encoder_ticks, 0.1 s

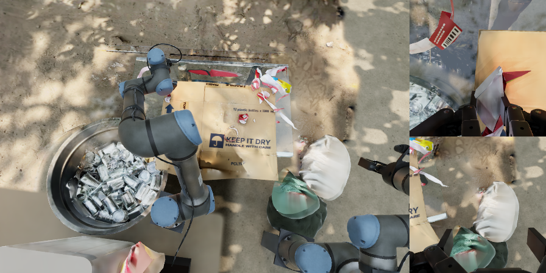R joints -73 -54 -112 -78 81 14, 373 -369 412, 45 -2 -89, 0 -100 2, 87. L joints -57 -119 -97 -54 90 16, 590 533 44, -1 0 -100, 28 -96 0, 27. Camera 53 148 1246, 28 9 -96, 29 -96 0
1216,1428,771,1166,2975,2210,87,1401,696,944,1430,3074,2231,27

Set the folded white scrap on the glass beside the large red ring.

1216,1428,771,1166,2975,2210,87,1530,698,926,1448,3075,2291,0
